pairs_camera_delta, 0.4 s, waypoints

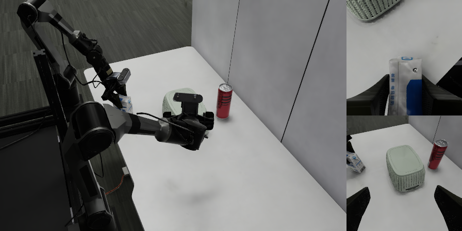R 44 2 1020, -2 -21 98, 100 0 2, 99. L -203 -52 1306, 38 79 49, -37 61 -70, 41. Camera 912, 0 -74 -67

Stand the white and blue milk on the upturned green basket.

R: position x=+0 y=+0 z=+0 grip=+1 | L: position x=+11 y=-34 z=-32 rotation rx=+0.1 ry=-0.1 rz=-0.2 grip=-19
